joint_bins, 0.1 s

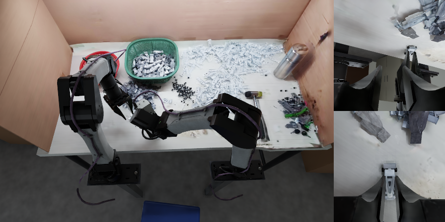R joints 68 103 57 -14 22 28, 186 91 25, 52 28 -81, 55 -83 7, 15. L joints 1 105 73 -74 12 -34, 235 196 86, -27 -21 -94, 59 -80 1, 34. Camera -170 23 858, 47 0 -88, -3 -100 -2

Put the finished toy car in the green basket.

128 128 128 127 128 128 0 130 128 129 127 128 130 102
